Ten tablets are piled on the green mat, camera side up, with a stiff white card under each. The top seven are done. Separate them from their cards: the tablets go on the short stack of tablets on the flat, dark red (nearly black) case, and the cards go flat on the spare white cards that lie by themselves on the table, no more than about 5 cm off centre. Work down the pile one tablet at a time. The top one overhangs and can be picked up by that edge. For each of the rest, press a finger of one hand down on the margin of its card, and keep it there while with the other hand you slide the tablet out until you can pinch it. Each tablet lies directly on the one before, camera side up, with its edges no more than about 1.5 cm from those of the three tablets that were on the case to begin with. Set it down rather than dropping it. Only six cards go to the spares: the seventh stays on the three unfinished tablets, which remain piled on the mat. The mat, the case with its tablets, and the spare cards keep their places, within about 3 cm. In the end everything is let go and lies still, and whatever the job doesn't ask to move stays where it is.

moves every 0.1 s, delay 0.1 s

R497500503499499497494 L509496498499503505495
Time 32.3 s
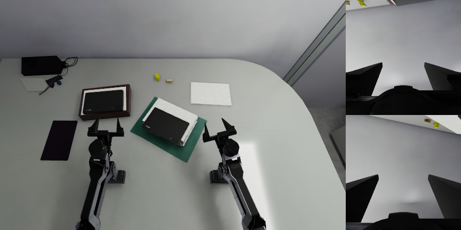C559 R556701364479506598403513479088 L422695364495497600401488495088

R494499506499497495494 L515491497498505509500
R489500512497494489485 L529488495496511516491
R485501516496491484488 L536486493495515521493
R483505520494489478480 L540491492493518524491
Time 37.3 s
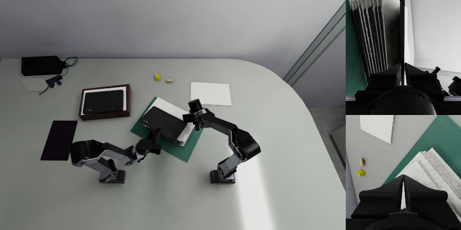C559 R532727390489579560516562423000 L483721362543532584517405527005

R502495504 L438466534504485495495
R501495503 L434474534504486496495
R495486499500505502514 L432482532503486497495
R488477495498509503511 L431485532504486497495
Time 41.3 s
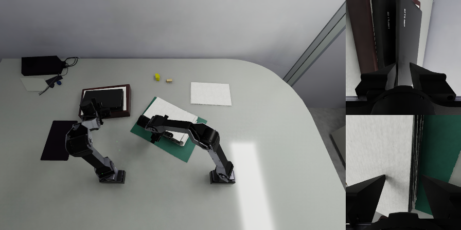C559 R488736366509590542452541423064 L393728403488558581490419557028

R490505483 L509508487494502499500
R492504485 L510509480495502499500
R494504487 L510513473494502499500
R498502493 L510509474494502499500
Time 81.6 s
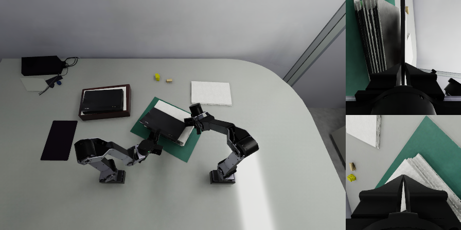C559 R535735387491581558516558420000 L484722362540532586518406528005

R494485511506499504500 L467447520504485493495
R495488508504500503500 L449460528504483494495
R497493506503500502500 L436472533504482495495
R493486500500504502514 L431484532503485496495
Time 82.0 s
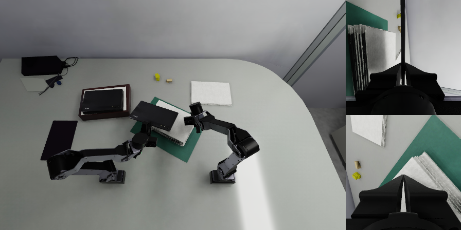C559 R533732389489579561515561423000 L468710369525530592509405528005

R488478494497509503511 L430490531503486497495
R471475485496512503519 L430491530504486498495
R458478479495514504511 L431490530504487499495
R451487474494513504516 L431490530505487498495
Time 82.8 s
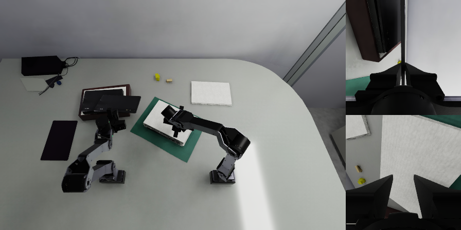C559 R506723372502587550473548417042 L417715390499532595497405532005

R455517475493514503514 L434497535505488502495
R470518483495511502514 L451498531505491502495
R483518491496506501508 L466498527505493503495
R494511496497503500500 L481493518505496502495
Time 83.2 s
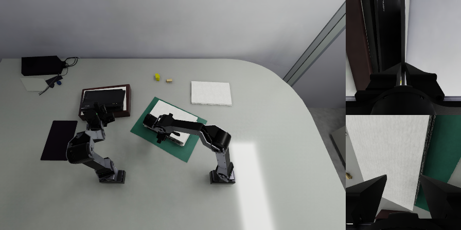C559 R494729365506590544458542419060 L400718399489532594494405531005

R498505498 L488491509505498502495
R499502498 L491490504504498502495
R500502498 L491489502504498502495
R500502498 L492489502504498502495
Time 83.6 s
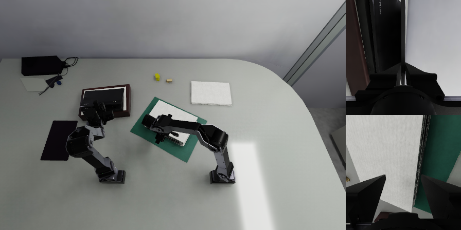C559 R493730365507590543457541420062 L399719402488530594494405530005

R500502498 L492489502504498501495
R500502498 L494489503504499501495
L496491503503500501495
L498492502
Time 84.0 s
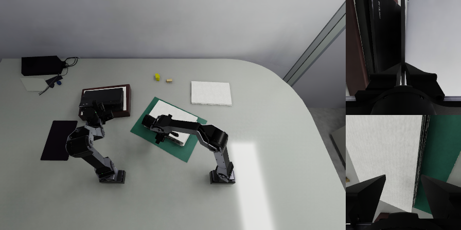C559 R494731365507590542457541420062 L397718402485529595494404528005

L500495501
L500497501
hold
hold
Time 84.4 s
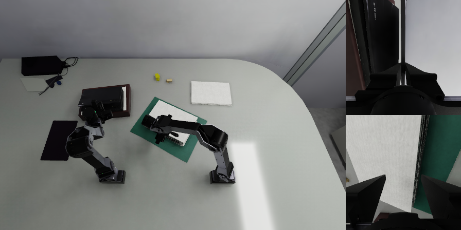C559 R493731365507590542457541420062 L396716402486528595495404527005

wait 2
R500511500 L500508500
R500521501500501500500 L500515500
R500526501 L500518498497500499514
R501524500 L501516497493500499506
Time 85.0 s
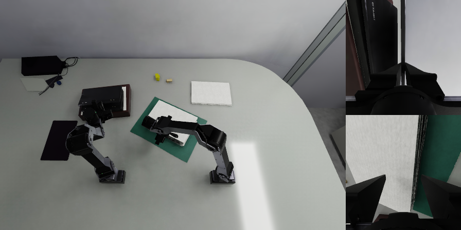C559 R493735365507590542456541420062 L396718403486526596495403525007

R500517500 L501514496488499498509
R500511499 L501517496483500497500
R497506495 L502517496481500497509
R495505491 L503517496480500497507
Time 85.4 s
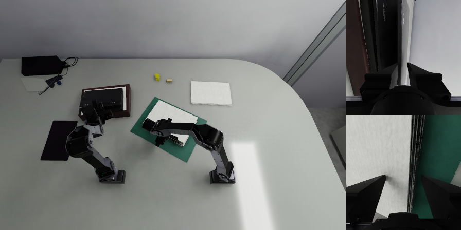C559 R493740365508590543456541420063 L396722402486542590492409541020

R492505485 L504516495481501497506
R491505482 L505515496483501498500
R492505484 L505512491489501499500
R494504486 L507510487494501499500
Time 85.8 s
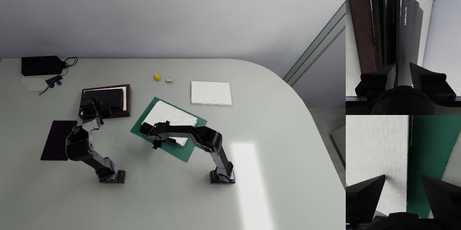C559 R489740360506590544455541421064 L395724401486556581490417555026

R498503491 L509511479495501499500
R500501495 L509514473494501499500
R502499500507500495489 L509509474495501499500
R504497503516500490489 L507504478495501498500
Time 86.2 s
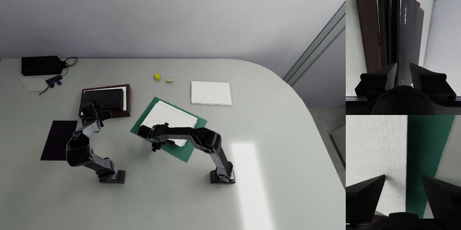C559 R489740358508588546456545422059 L397721396486554583491416554027

R503498505523499486480 L505500480494500498500
R503500507526499485485 L505498480493500498500
R502501506525499485480 L504498484493500498500
R503501504524499485487 L503500487494500499500
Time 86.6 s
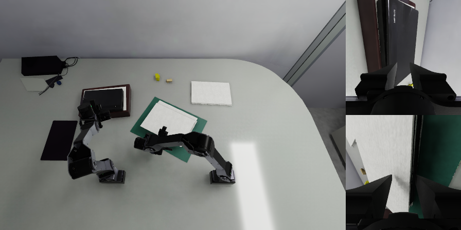C559 R491739360524564573468576444034 L398715392487555582491417554027

R501493503519499489482 L503507490494500499500
R499488500514499491488 L503514492494500498500
R498481501512500494488 L503517492493500498500
R496479502512500494493 L503518492493500498500
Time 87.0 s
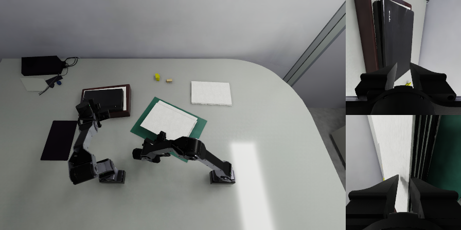C559 R492736361531544585479590461015 L398712391487554583491416553027

R498479503511500494488 L503518492493500498500
R499480504511499494491 L503518492493500498500
R499480503506499497500 L502513494495500499500
R499481502 L501508497497501499500
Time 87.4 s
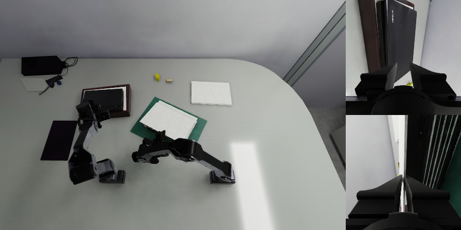C559 R492727362533528590487596475003 L398714390487557581490418556027

R499479502 L501506498
R498477502 L500504498
R499484502
R499492502
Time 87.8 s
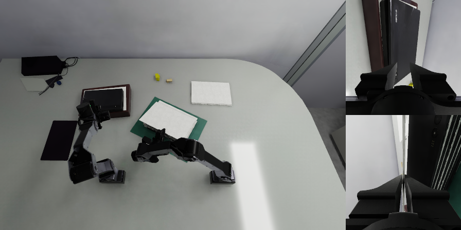C559 R492721362533528590486596475003 L398716390488558580490419557027

R499496501
R499496501
R499497502
R499497502
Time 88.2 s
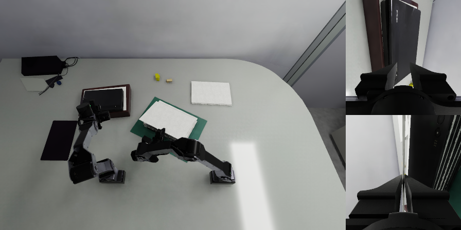C559 R492721362533528590487596475003 L398716389488558580490419557027

R500498501
R500498501
hold
hold
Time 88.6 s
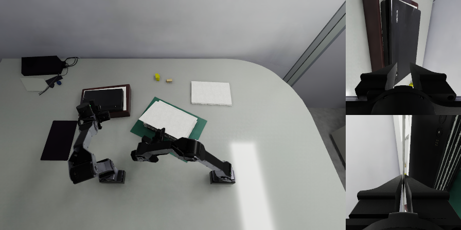C559 R492720362533527590487596476003 L398716389488558580490419558027

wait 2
R509497502
R518495503499499500498
R529494508499498501498
R535495512500498501498
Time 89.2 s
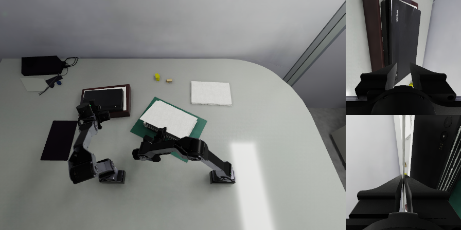C559 R496718363530528591488596474003 L398716389488558580490419558027

R536496514500498501498
R534498514500498501498
R532498515500498502498
R530499515
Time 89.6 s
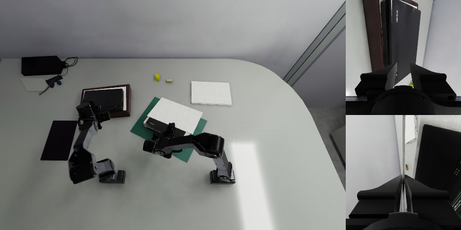C559 R508716370526528592490596474003 L398716389488558580490419558027

R530501516499499502498
R529503517499498501498
R532502519500498502499
R533503521499497502498
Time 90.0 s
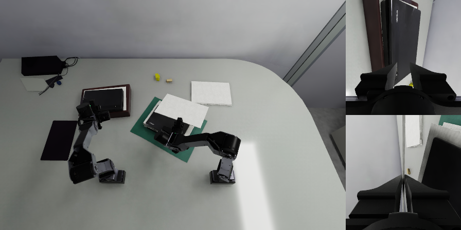C559 R518715377523529593491596473003 L398716389488558580490419558027

R541503528499496502498
R546503534499496502499
R554505540499496502498
R555506544499495501499
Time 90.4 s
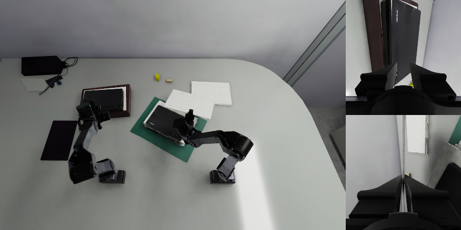C559 R533716392514531594492595469003 L398716389488558580490419558027

R557508547499496501499
R555510548499495501499
R554515549498494501498
R552513551499494502498
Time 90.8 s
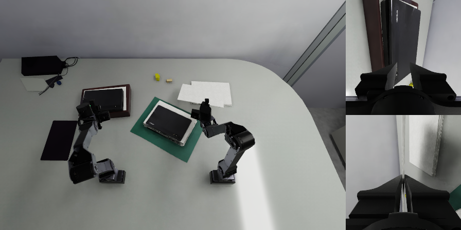C559 R554720411504534594494594466003 L398716389488558580490419558027

R550518551499494501498
R548523551499494501498
R536531539499494501498
R524535528499495501498
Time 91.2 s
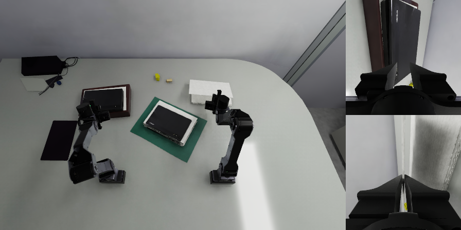C559 R570727427496535593496593465003 L398716389488558580490419558027

R510527513497497501514
R502517504496499501508
R500513499492499501512
R499517496487499501507
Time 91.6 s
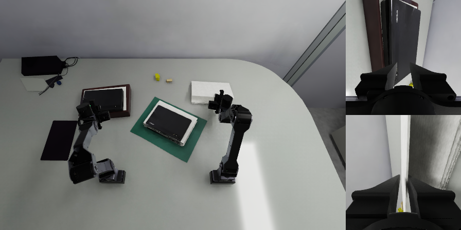C559 R574737432493541591497591458013 L398716389488558580490419558027

R499520495484499501512 L509496498497501499505
R500517497485499502508 L519493496495503498505
R500515498487500502508 L539488498491508497512
R501513499489500501505 L556483501488513495510
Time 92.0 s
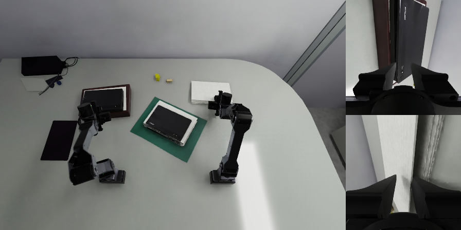C559 R574745429492560580496580440027 L404717386492567574489426566035

R500508494494500501500 L568485502484516493514
R499503490 L573488504482516493510
R499503482 L576494505481517493513
R499503477 L576498506481518493509
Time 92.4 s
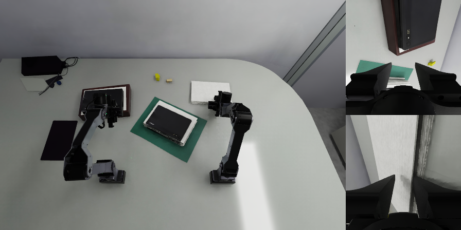C559 R574747427491564577496577436029 L427714386511582557496443582051

R498488479 L575502506480517492512
R496475481 L576504506480517492508
R486462474499499500493 L576507506480517492512
R477457465498498499493 L576509507480517492509
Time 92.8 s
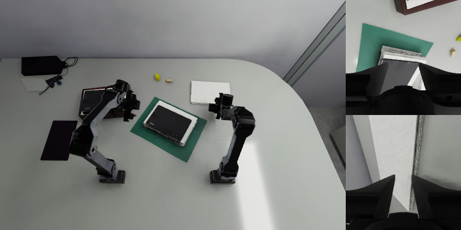C559 R573738419492563577496577436027 L458716388533592522513472595068

R463465455495495498486 L574512507480517493513
R457472451493494497489 L574515506480517493509
R449487452491493497488 L570518505481516493509
R445496456491492496493 L565520504483515493505
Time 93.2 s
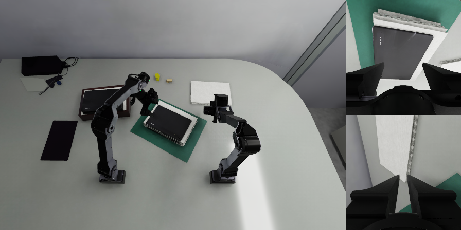C559 R557725402490570571504572430008 L484722390544589487531498595083

R444511465492493496493 L555521503486513494500
R445521473492494497500 L548522502489512495500
R456525484494495498500 L536518500493509497500
R468525491495497498500 L528515498495507497500
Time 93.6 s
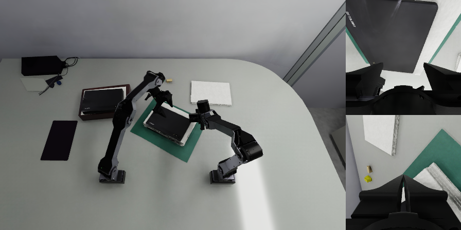C559 R536731390488577563514564424000 L499731391546581465544513589085

R485515497 L518507497498504498500
R492505500 L511500497
R498501501 L509497496
L509497495
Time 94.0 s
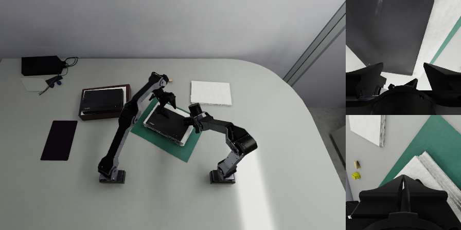C559 R533735389489579561515562423000 L502733392547580462546515588085

L508498495
L508498495
L506498496
L503499498
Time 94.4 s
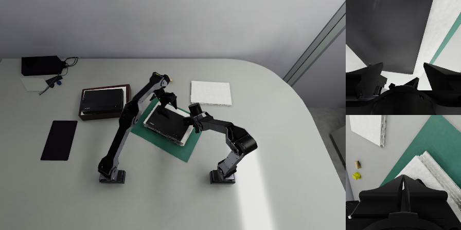C559 R533735390489578561514562423000 L503733390546580462547514587085

hold
hold
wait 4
R500509500 L499507501
R500517500 L498514502500499500500
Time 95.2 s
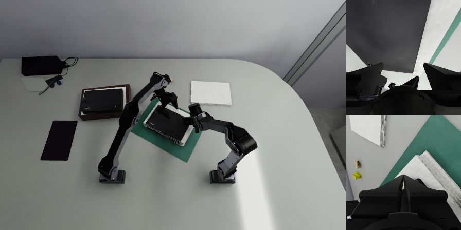C559 R532735391488577562514563424000 L504733391547580463548513587085

R501518498 L497515500
R502516496 L496511498
R501508497 L494505495
R501505496 L492502492
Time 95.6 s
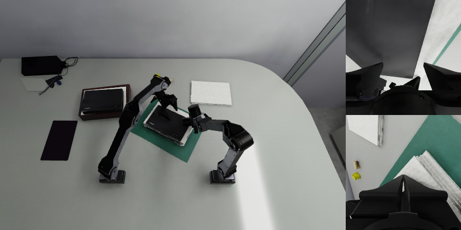C559 R531739391488577563513564424000 L504737390547580463547513587085

R502505496 L490500487
R502505496 L489500484498499501500
R502505496 L488500483497499502500
R502505496 L487501481497500502500
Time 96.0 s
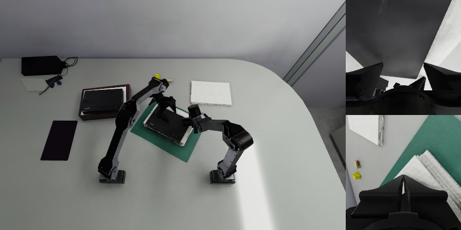C559 R531739391488576563513564425000 L501737385547580463547513587085

R502504497 L488501483497500501500
R502504497 L489501484497500501500
R502503497 L492502490
R502503497 L495502496
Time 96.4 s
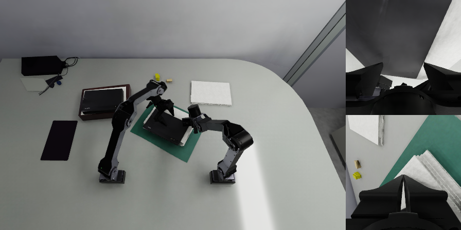C559 R531739391488576563513565425000 L498737380546580461547515587085

R502503497 L498493502
R502503497 L500484505
R502503498 L493480496512497502492
R502503498 L485481488525495503492
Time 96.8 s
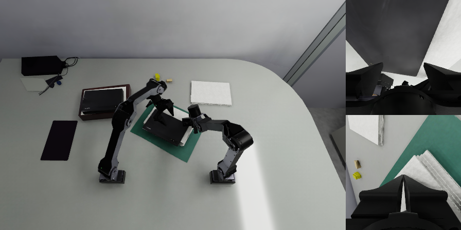C559 R531739391488576563513564425000 L498733381546582467545511589082

R502503498 L479482467532495504486
R502503498 L476489456534495504489
R502502498 L474497451536494505486
R502502498 L472501449539494506490
